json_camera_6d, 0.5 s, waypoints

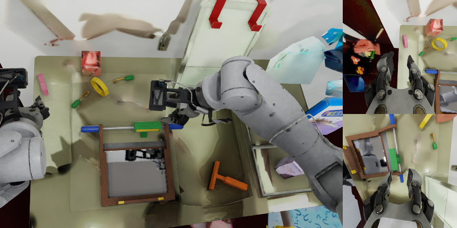R -17 -5 805, -67 25 70, 3 -93 37, 42. L -353 -32 730, -30 -47 83, 95 -9 29, 34. Camera 866, 24 -36 -90
{"right": {"position": [-0.017, -0.005, 0.805], "rotation": [-0.743, -0.270, -0.613, 0.032, -0.929, 0.370], "gripper": 0.042}, "left": {"position": [-0.353, -0.032, 0.730], "rotation": [0.067, -0.878, -0.474, 0.952, -0.087, 0.294], "gripper": 0.034}}

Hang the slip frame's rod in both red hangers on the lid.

{"right": {"position": [-0.030, 0.006, 0.806], "rotation": [-0.783, -0.192, -0.592, -0.072, -0.917, 0.393], "gripper": 0.042}, "left": {"position": [-0.353, -0.032, 0.730], "rotation": [0.067, -0.878, -0.474, 0.952, -0.087, 0.294], "gripper": 0.033}}
